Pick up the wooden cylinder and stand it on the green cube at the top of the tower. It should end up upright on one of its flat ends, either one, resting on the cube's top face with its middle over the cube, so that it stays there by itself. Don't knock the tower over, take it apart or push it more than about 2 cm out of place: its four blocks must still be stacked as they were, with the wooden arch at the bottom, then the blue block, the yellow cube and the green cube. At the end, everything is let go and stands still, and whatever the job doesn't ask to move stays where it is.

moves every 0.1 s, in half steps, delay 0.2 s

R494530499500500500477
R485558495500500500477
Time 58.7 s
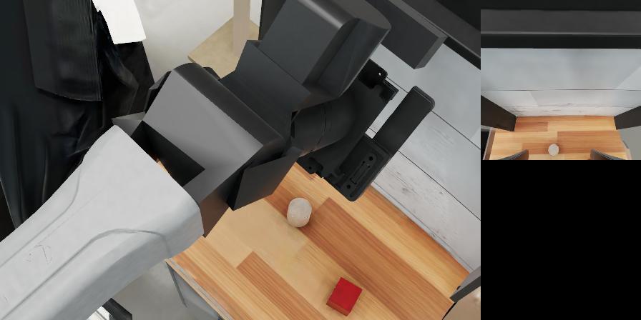C565 R524632313549568554572502431074

R485562493498500500489
R481582490496500504509
R483584496
R481598494
R485574495
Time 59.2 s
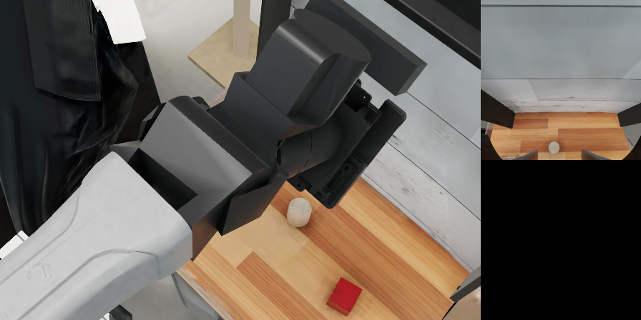C565 R522640312549568555573503431051

R488570497
R490570499
R483590494
R487576491
R489574493
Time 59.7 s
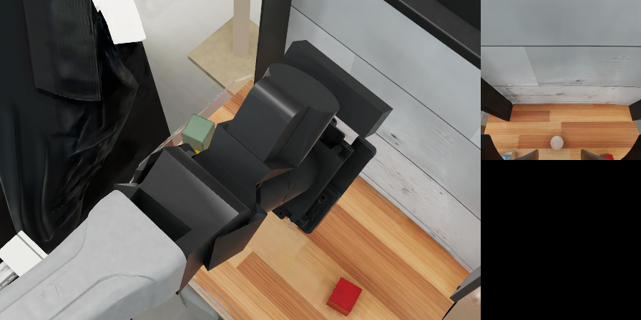C565 R518654311548568555573503432050

R492568497500504496500
R487578493
R485578489
R489564491
R493554495
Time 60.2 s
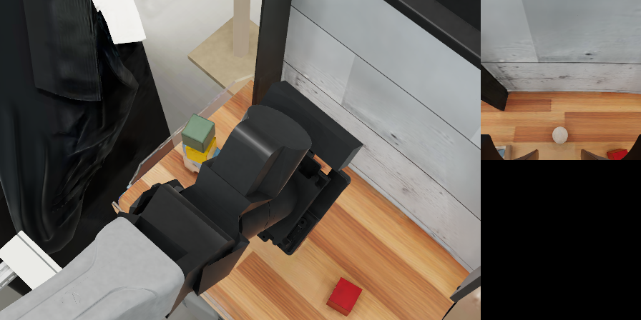C565 R515668310548568555573503432050

R493550493
R493550489496504500500
R491552487492504503500
R489552487492504503500
R487552487492502505500
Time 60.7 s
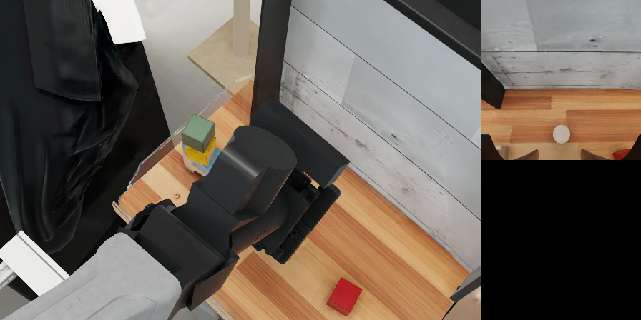C565 R515673310550565556573503432050

R486552483492502505500
R486550483490502505500
R486544483490502505500
R488538485490502505500
R488536483490504505500
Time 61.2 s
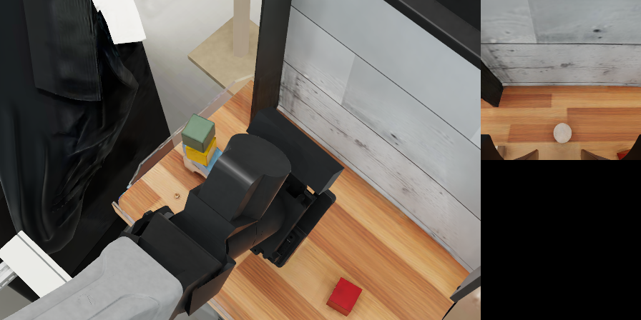C565 R514677310551565557573503432050

R488536483490504505500
R488536481491502507500
R488538481491502507500
R488534481491502507500
R493520487494502505500
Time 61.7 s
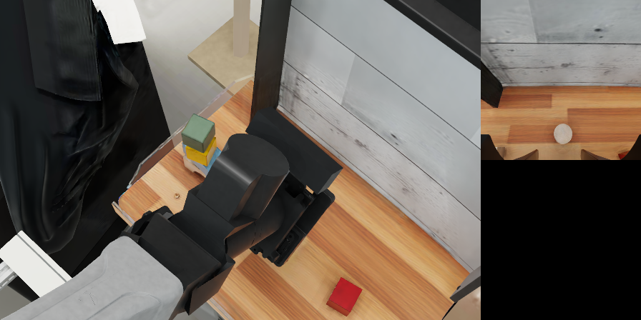C565 R514678310551565556573502431050

R497506494
hold
hold
R511512507
R524524516
R524522516
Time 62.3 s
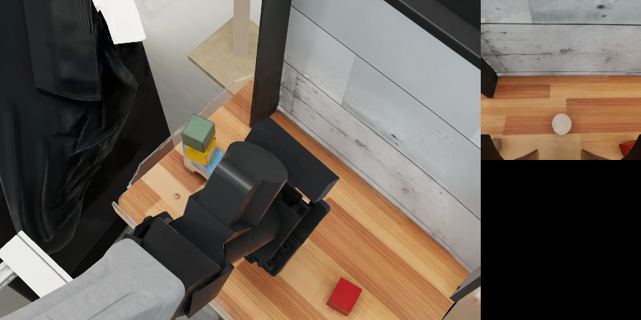C565 R513681308550568554572502431050

R528514523
R533500529507500493500
R535500533507498493500
R535496531507498493500
R537488532509498493500
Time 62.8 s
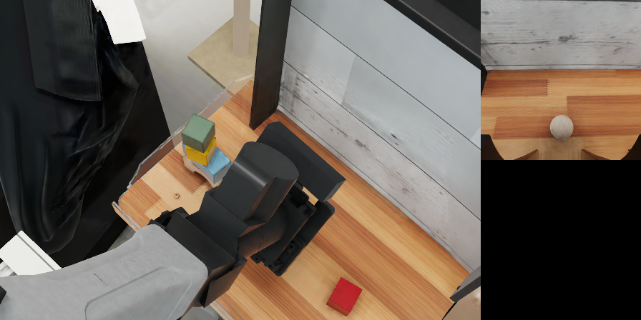C565 R514689309548572551572502430050

R533480531509498491500
R533476533509496491500
R531480533509496491500
R533484533507496493500
R531488531507496493500
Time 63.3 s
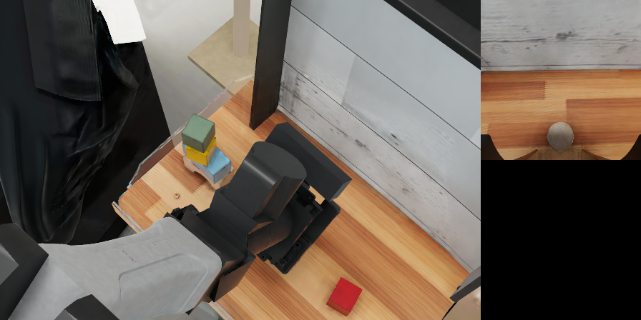C565 R516691311548572550571502430050

R529484527507496493500
R524482524507496493500
R520482520505496493500
R520482518506496495500
R520482518506496495500
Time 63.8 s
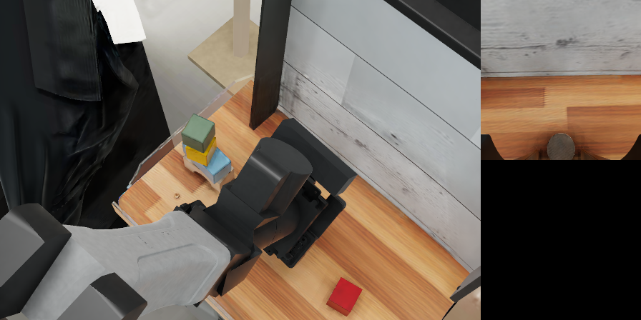C565 R518692313549571551571502430050

R520482518506496495500
R516482517504496496500
R509488513504496496500
R501494506
hold
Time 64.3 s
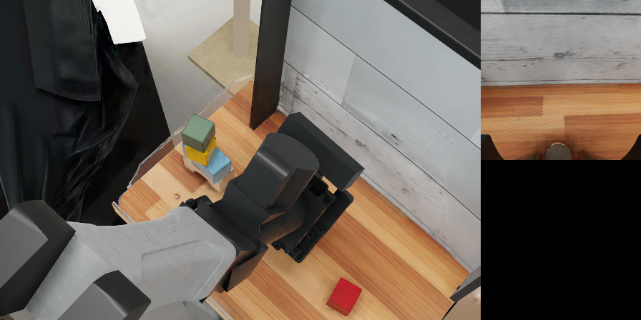C565 R521690314550569552571501430050

R496502498
R496502498
R498502498
R498502498
R498502498
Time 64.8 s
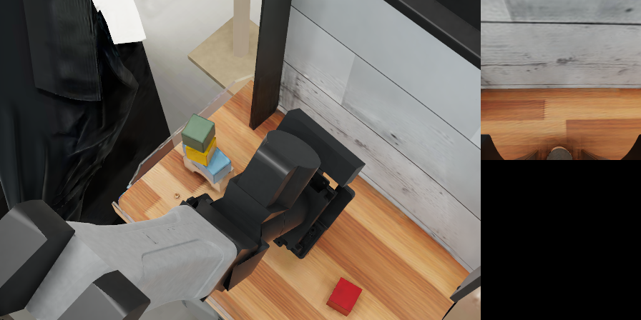C565 R521690315550568553572501431050

R498502498
R498502498
R498502498
R498502498
R498502498500500502467
R498502498500500502467
R498502498500500502480
R498502496498500502494
R498502496498500502494
R498502496498502502494
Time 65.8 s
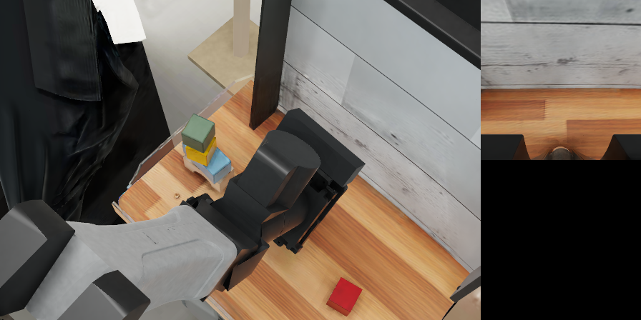C565 R521690315550568554572501431024

R490484499
R480466502
R466436503
R457410510
R449392513
R440394506500506498490
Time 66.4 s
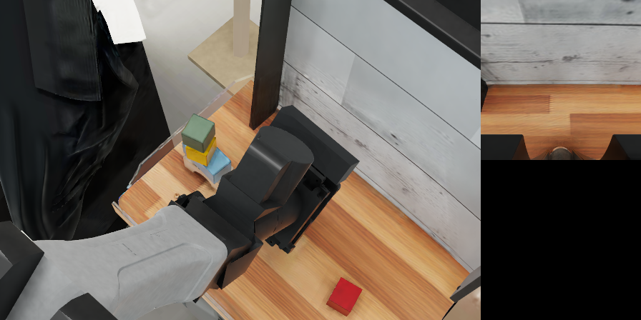C565 R517685315548569554573502432024

R430410499494508501490
R423422492490510503504
R421430496488512505500
R421432498490514503500
R445450495492516501500
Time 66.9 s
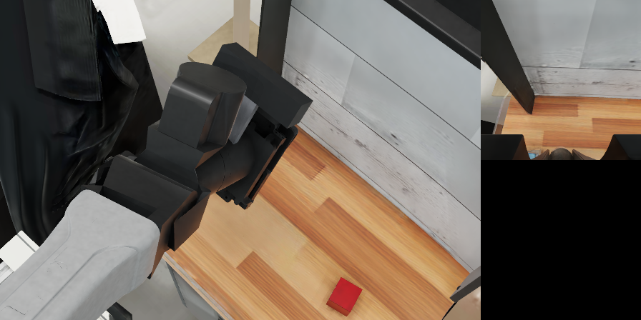C565 R506666321547565559576504435024

R469468489494516499490
R488484485494516499490
R495486488494514497504
R492480499498510496500
R490478505500508496500
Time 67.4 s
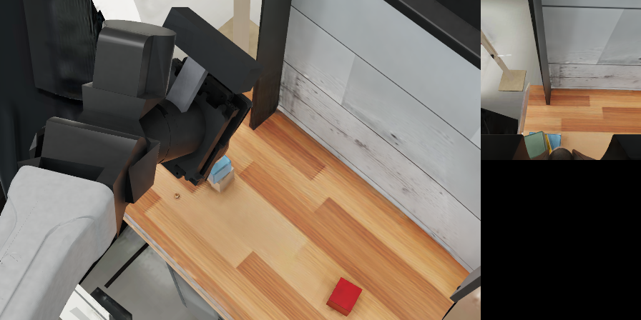C565 R494658323547569556575503434024

R491480507500506496500
R494486503498506496490
R498490500498506496490
R504490500500506496504
R504490500500506496500
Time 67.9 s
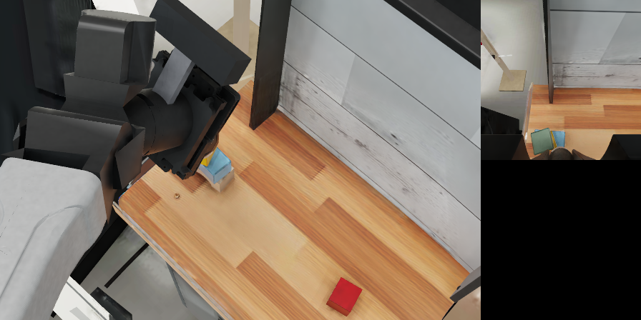C565 R492656324548569554574502432024

R504490502
R504490502
R502492502500504498490
R502494502
R500498500500500500504
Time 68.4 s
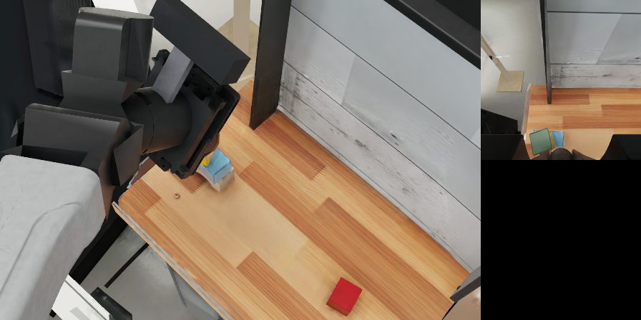C565 R492655324549569553572501431024

hold
hold
hold
R496500519500500500490
R491500535
R492500539502500500504
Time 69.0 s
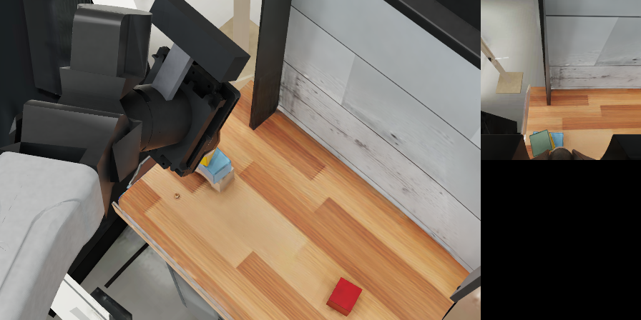C565 R492655324550568553572501430024

R494504537
R499504530506502499500
R499504534508502499500
R502500536512502499490
R503498532514502499490
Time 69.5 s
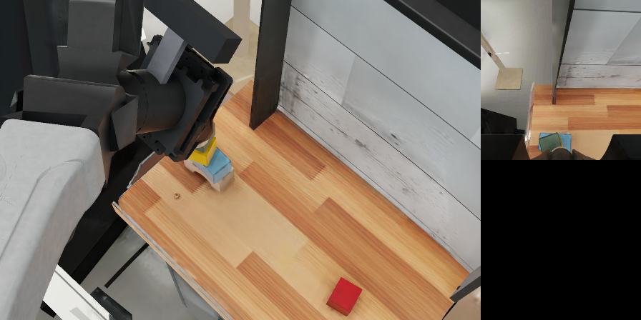C565 R490658328549571550572498431024

R503500528514502499504
R504502522512502499500
R502510516508500499500
R501518512
R501518508504500500490
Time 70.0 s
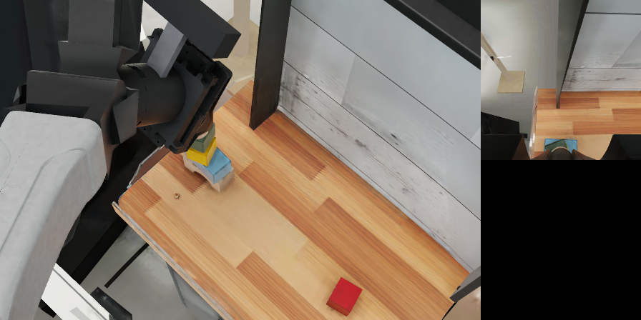C565 R490658331550569552572500431024

R501520506
R500518504502500500504
R500518502
R500518502
R500518502
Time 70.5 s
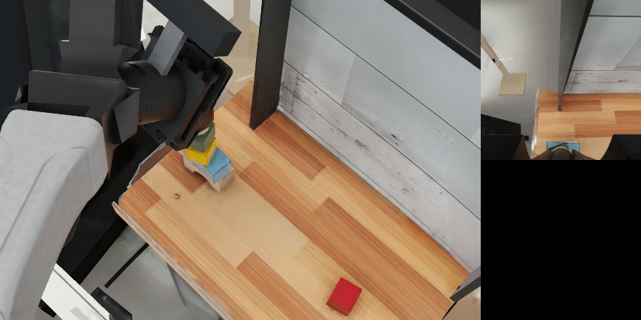C565 R490658332550568553572501431024

R500512502502500500490
R500506502
R500500504502500500504
hold
hold
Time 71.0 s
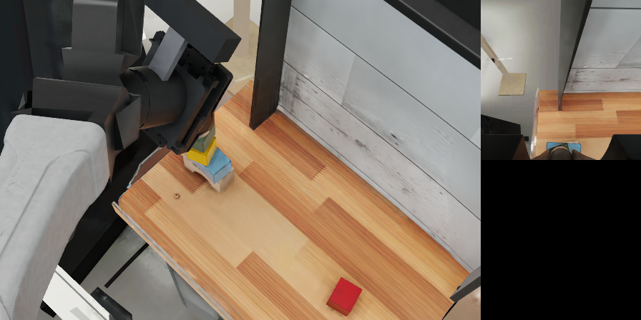C565 R490660332550568553572502430024

hold
R500500498500500500527
R500500498500500500527
R500500498500500500519
hold
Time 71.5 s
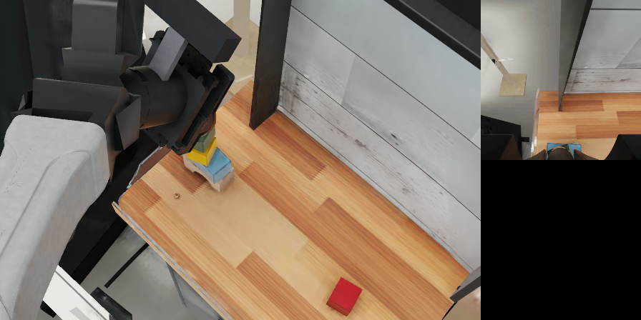C565 R490660333550568554572502430042

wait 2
R491484491
R484468483
R473446471
R468424459
R470410459
R474412460
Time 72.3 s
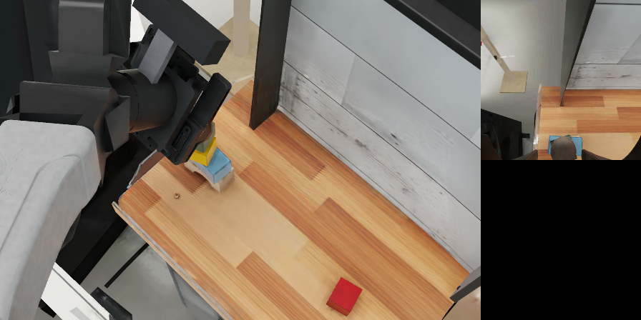C565 R487659331549569554573501431052

R487440465
R497468468494506499500
R503484474494504499500
R504484481
R503480490
